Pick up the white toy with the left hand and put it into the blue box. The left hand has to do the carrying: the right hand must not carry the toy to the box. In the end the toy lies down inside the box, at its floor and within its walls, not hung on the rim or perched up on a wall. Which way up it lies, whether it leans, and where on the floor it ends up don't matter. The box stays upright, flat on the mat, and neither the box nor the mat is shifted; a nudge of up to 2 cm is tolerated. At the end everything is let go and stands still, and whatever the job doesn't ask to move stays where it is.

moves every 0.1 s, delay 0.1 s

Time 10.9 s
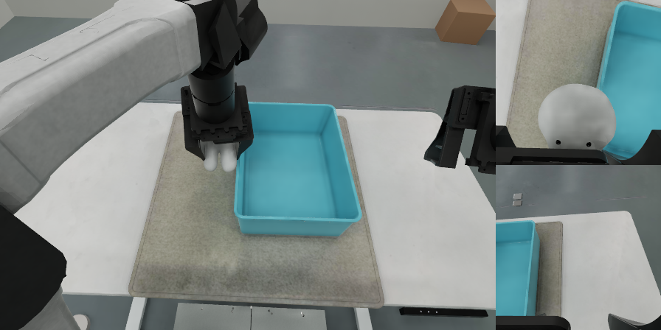C553 R581581314508567574599502488073 L495595325498595532599499511050

L532505499500502502490
L532505500499502502490
L537505503500502502490
L541514501500503502490
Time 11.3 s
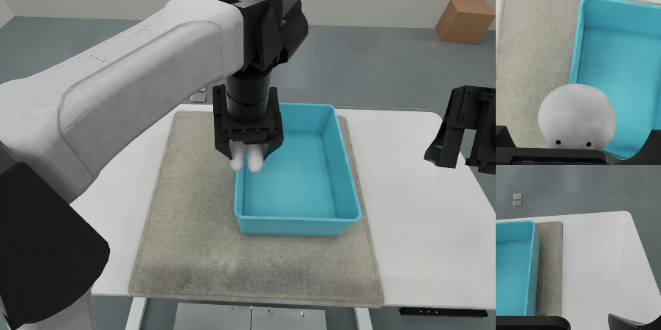C553 R581581314508567574599502488073 L506595325500595533600498505050

L540523498499503502490
L536528498499503503490
L529536502
L524541505
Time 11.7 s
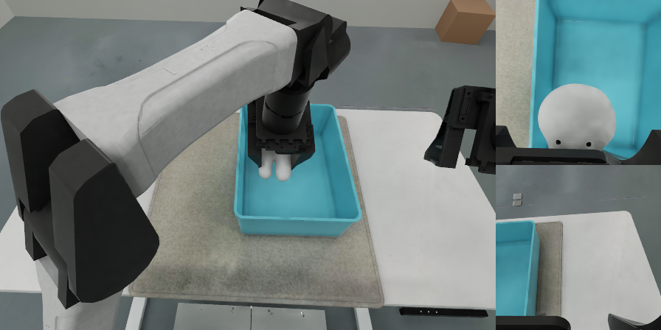C553 R581581314508567574599502488073 L518603322500595530600500499050

L519544507503498500490
L516549507503498500490
L516549508503498500490
L516545508503498499490
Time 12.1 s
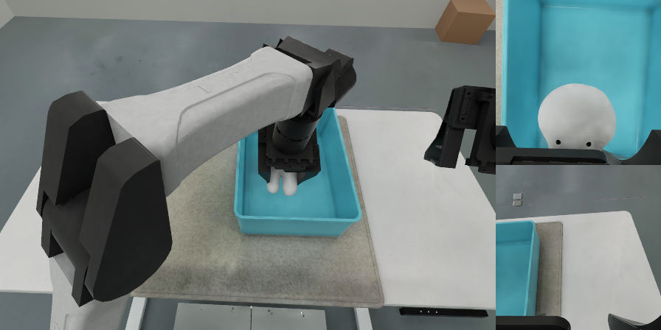C553 R581581314508567574599502488073 L520615322499596529600502499050

L516539508504498499490
L514527507504498499490
L512523506504499499490
L510522506503499499490
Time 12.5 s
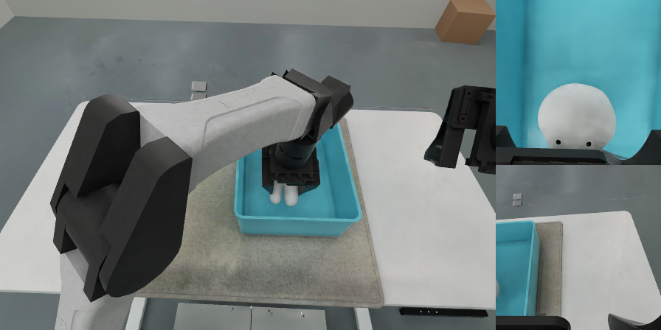C553 R581581314508567574599502488073 L523621323500595530600500499050

L508523504
L507523502
L507522502
L506522501
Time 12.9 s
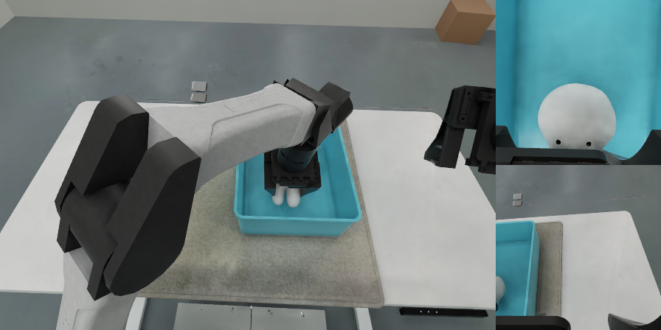C553 R581581314508567574599502488073 L524625324501595531600499499050

L506521500
L506521500
L505519500
L504516500
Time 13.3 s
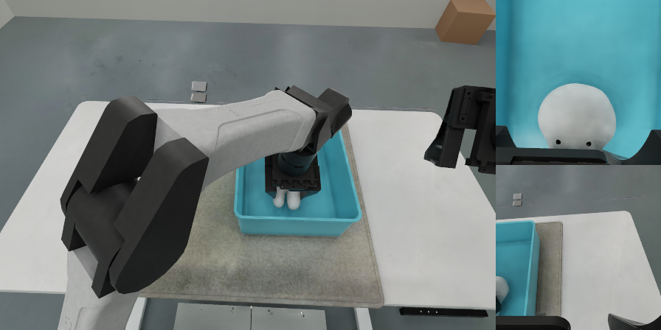C553 R581581314508567574599502488073 L524628324501595531600499499050

L504514499
L503513499
L503513499
L503513499
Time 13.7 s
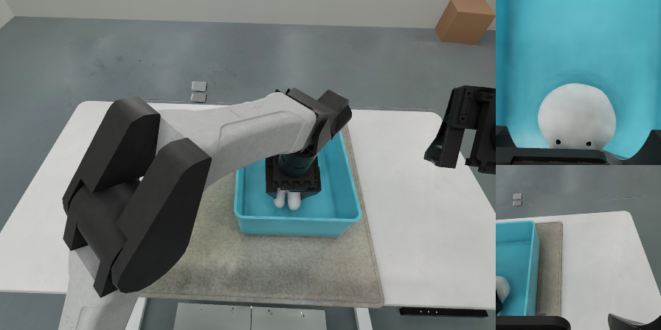C553 R581581314508567574599502488073 L525629324501595532600499499050

L502511499
L501507499
hold
hold
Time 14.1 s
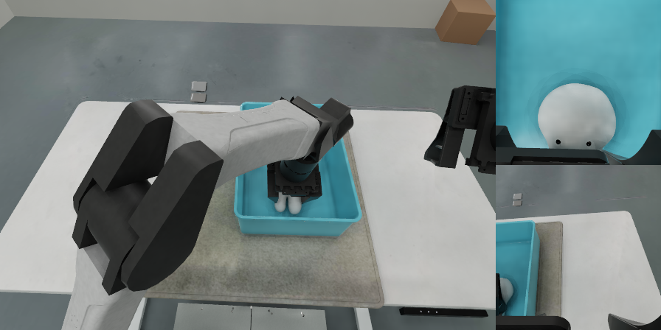C553 R581581314508567574599502488073 L525631324500595532600500500050

hold
L500499500500500500525
L500499500500500500525
L500499500500500500519
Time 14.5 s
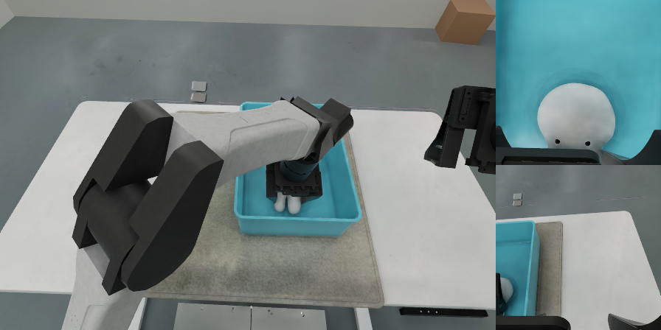C553 R581581314508567574599502488073 L525631324499595532600500500075

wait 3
L500492500
L500484500
L500470500
L500457501
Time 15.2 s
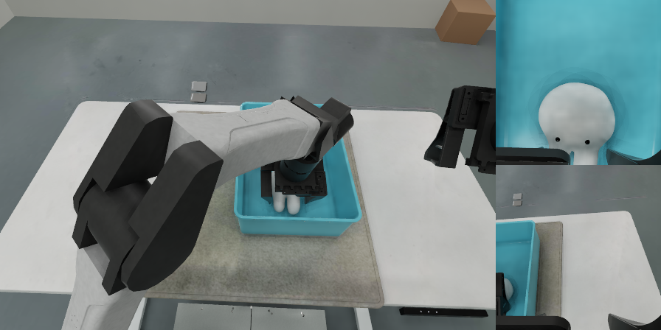C553 R581581314508567574599502488073 L525630324499595532600501500075

L500445500
L497438497
L494440494
L492446492498500503500
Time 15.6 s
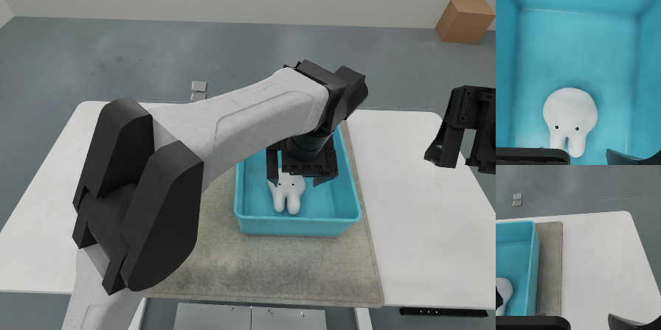C553 R581581314508567574599502488073 L528610327503593536600497500075

L489462490496500504500
L489477489495500505500
L488495488494500506500
L490503489494500506500
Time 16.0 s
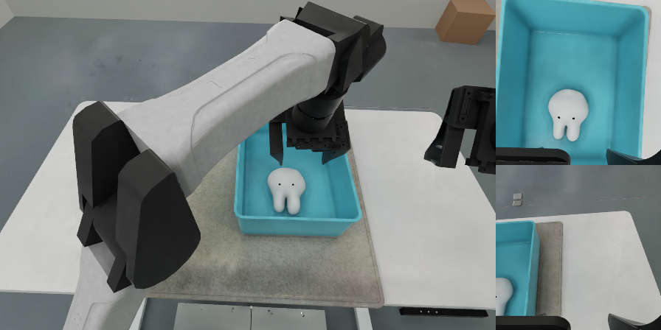C553 R581581314508567574599502488073 L528600326503593536600497500075

L492504492495500505500
L495502495497500503500
L497499497
L498498497
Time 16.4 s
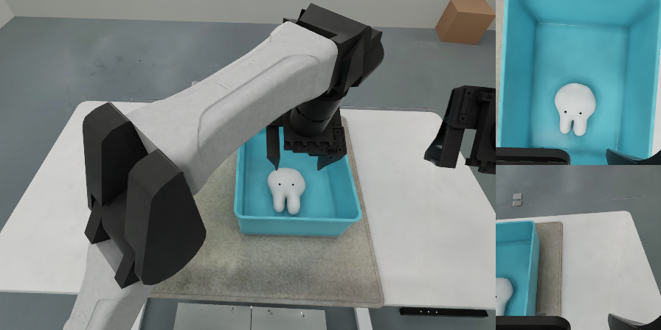C553 R581581314508567574599502488073 L526602325499595532600500500075

L499498498
L500498499
hold
hold
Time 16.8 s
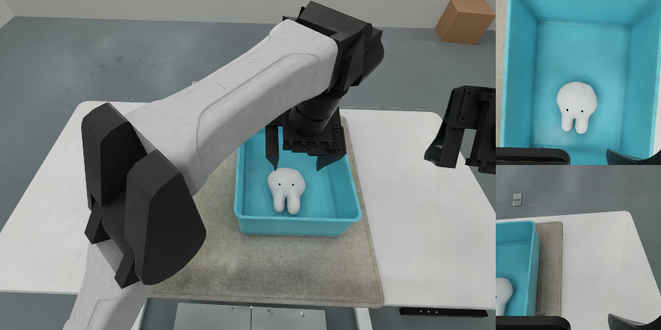C553 R581581314508567574599502488073 L526601324499595532600501500075

hold
hold
hold
hold
hold
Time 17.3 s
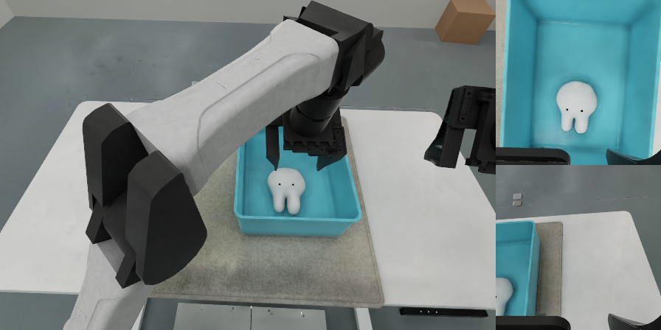C553 R581581314508567574599502488073 L526601324499595532600501500075

hold
hold
hold
hold
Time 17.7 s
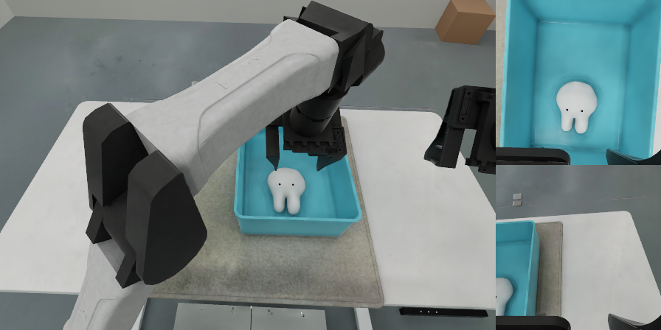C553 R581581314508567574599502488073 L526601324499595532600501500075

hold
hold
hold
hold
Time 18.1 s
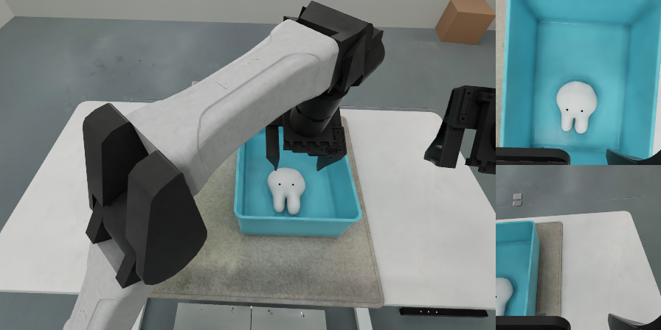C553 R581581314508567574599502488073 L526601324499595532600501500075

hold
hold
hold
hold
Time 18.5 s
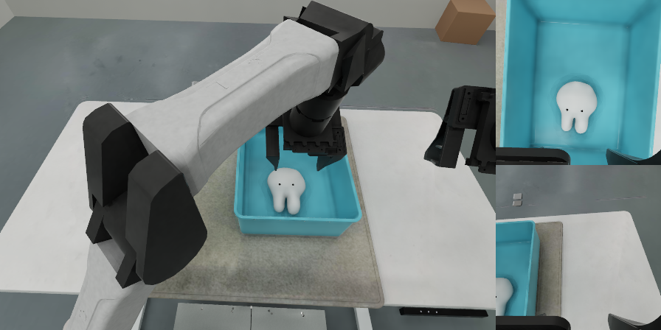C553 R581581314508567574599502488073 L526601324499595532600501500075

done
